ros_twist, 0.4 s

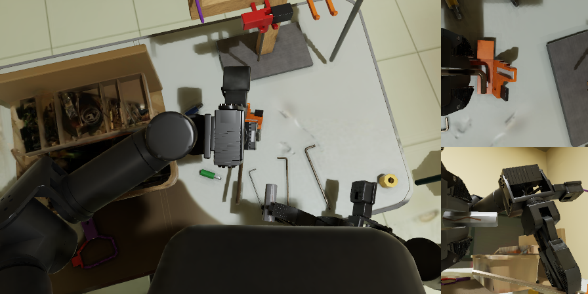R 165 -79 123, 53 81 24, 11 21 -97, 21. L 351 -76 21, 24 -23 -95, -30 -94 15, 9. Camera 156 24 780, 23 -5 -97, -23 -97 0

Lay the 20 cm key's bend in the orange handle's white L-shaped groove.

right_twist: {linear: {x: 0.000, y: 0.000, z: 0.000}, angular: {x: 0.00, y: 0.00, z: 0.00}}
right_gripper: {position: 0.000}
left_twist: {linear: {x: 0.005, y: 0.001, z: -0.011}, angular: {x: 0.01, y: -0.02, z: 0.02}}
left_gripper: {position: 0.000}
